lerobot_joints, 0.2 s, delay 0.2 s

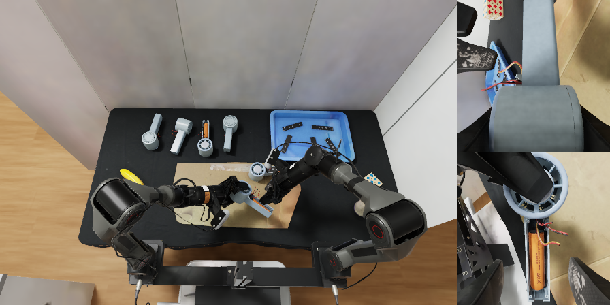R joints 23 87 -48 43 61 -59, 182 -85 156, -22 57 -79, 80 -36 -48, 52. L joints -42 97 -26 44 -41 62, 200 -6 122, 25 -83 -50, -32 41 -85, 56. Camera -110 30 1013, 46 1 -89, 2 -100 0
{"right_j1.pos": 22.8, "right_j2.pos": 87.0, "right_j3.pos": -48.3, "right_j4.pos": 42.6, "right_j5.pos": 61.1, "right_j6.pos": -59.3, "right_grip.pos": 52, "left_j1.pos": -41.9, "left_j2.pos": 96.7, "left_j3.pos": -25.8, "left_j4.pos": 43.8, "left_j5.pos": -41.2, "left_j6.pos": 61.6, "left_grip.pos": 57}

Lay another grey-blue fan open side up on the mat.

{"right_j1.pos": 24.6, "right_j2.pos": 88.5, "right_j3.pos": -47.1, "right_j4.pos": 44.2, "right_j5.pos": 58.0, "right_j6.pos": -60.1, "right_grip.pos": 52, "left_j1.pos": -42.0, "left_j2.pos": 96.6, "left_j3.pos": -25.8, "left_j4.pos": 43.6, "left_j5.pos": -41.2, "left_j6.pos": 61.3, "left_grip.pos": 15}
